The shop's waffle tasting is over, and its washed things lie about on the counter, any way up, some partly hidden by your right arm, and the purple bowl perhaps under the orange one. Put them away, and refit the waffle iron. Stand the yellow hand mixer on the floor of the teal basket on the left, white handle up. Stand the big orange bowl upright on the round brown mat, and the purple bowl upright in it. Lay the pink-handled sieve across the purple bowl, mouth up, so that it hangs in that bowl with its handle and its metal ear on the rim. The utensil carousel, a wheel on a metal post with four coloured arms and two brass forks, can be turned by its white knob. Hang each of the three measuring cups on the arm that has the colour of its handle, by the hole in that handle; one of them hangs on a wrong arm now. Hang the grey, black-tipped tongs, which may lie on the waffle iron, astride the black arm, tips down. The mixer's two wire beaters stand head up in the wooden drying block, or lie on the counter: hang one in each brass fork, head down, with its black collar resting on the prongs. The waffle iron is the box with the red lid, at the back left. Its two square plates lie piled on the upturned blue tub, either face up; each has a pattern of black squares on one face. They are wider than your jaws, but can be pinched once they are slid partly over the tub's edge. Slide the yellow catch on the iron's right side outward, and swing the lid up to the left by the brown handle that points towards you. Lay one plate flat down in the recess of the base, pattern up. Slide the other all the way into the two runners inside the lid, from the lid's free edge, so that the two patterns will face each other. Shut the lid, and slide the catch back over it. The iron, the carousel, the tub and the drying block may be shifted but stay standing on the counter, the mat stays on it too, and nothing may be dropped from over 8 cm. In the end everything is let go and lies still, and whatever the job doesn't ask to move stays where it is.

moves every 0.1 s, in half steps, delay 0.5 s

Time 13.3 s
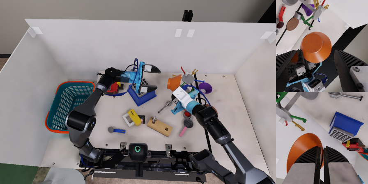C559 R548673346476562575429541443005 L525659362596525513513420559074

R626538448473518448496
R621544460473520450496
R618554469475522450496
R615568483475520448496
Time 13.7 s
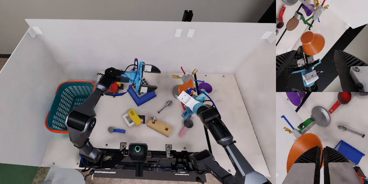C559 R567680341501573568440555442005 L525659362596525513513420559074

R615580489473520446496
R611584491473514444496
R603582494475506444496
R591584490473496446496
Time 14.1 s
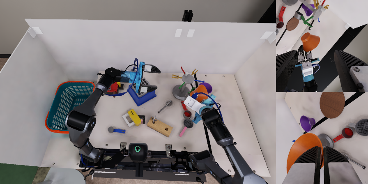C559 R586685335527577558451563439005 L525659362596525513513420559074

R583586487471490448496
R565584480469484458496
R552578477470482466496
R533550480479488479496
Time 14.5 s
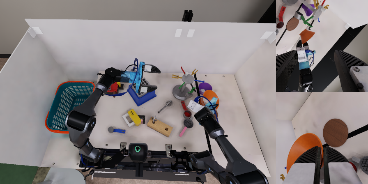C559 R604698334554572543465566434005 L525659362596525513513420559074

R519524483489496487496
R513508487496500494496
R511504485498504494496
R511504483496504496496
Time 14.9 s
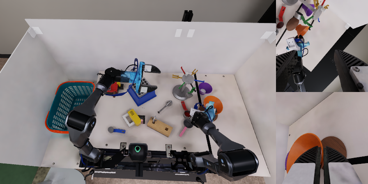C559 R616712333568562538488561421005 L525659362596525513513420559074

R511506481496504496496
R511504483496504496496
R511500487496504496496
R508498493
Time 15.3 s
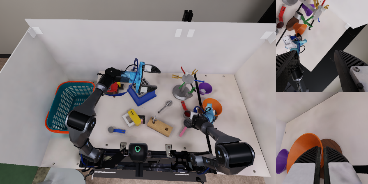C559 R618716332569561539495557418005 L525659362596525513513420559074

R506498496
hold
hold
hold
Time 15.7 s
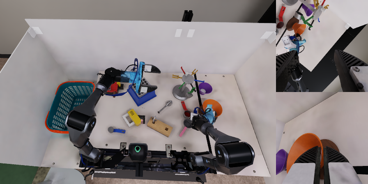C559 R619717331570561537495556417005 L525659362596525513513420559074

hold
R500514502504500498496
R500528504508500499496
R498528504508502501496
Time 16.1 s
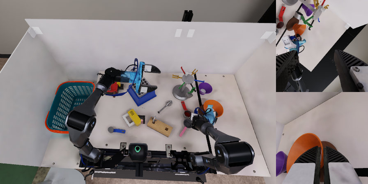C559 R620717330571560536495556417005 L525659362596525513513420559074

R498522506508500501496
R496518506
R496516504
R496512502
R496506500
R496502500
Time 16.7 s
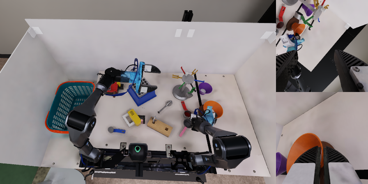C559 R620721330572559536494558418005 L525659362596525513513420559074

hold
hold
hold
hold
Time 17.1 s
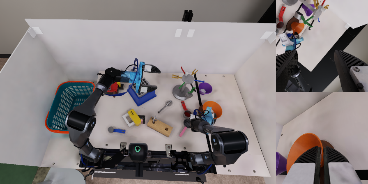C559 R620723330572558537495559419005 L525659362596525513513420559074

hold
hold
R500500500500500500515
R500500500500500500515
R479484489498500502511
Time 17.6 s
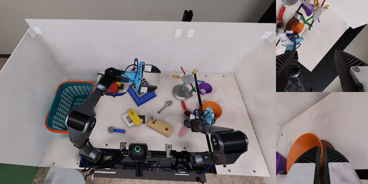C559 R620723330572558538495559419005 L525659362596525513513420559074

R457468477
R450452467500498502500
R454444459502498504500
R460444463507494512500
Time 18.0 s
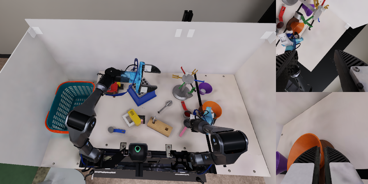C559 R620723330572558538495559420013 L525659362596525513513420559074

R462450466509490519500
R460464505518490529500
R459472542528490538500
R457476585537492544505
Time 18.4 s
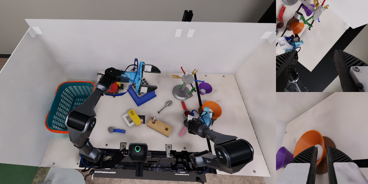C559 R614717328571557541497560420019 L525659362596525513513420559074

R457474612543492549505
R464476626545492553505
R472480632543492553500
R482488627539492555500
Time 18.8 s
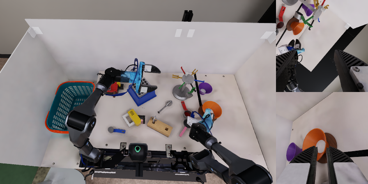C559 R608709324564560548494566426019 L525659362596525513513420559074

R488494622534492558500
R493502606528492560500
R498506594524492562500
R503510574518494561505
